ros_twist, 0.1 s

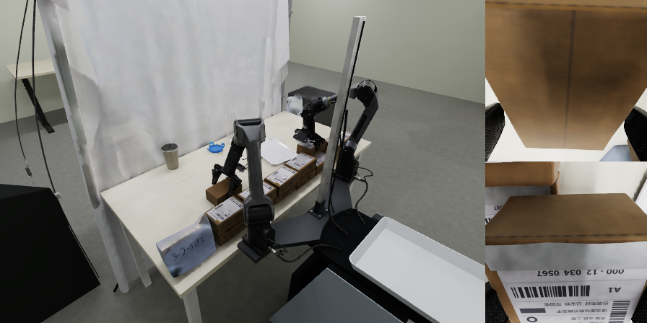R 198 -296 116, -1 -27 -96, 100 0 -1, 78. L 309 202 58, 2 48 -88, -100 0 -2, 98. Camera -414 759 815, 60 -57 -56, -69 -73 0

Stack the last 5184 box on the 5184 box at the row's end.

right_twist: {linear: {x: -0.123, y: 0.004, z: -0.019}, angular: {x: -0.07, y: 0.03, z: -0.05}}
right_gripper: {position: 0.067}
left_twist: {linear: {x: 0.000, y: 0.013, z: -0.021}, angular: {x: 0.04, y: 0.01, z: 0.00}}
left_gripper: {position: 0.096}
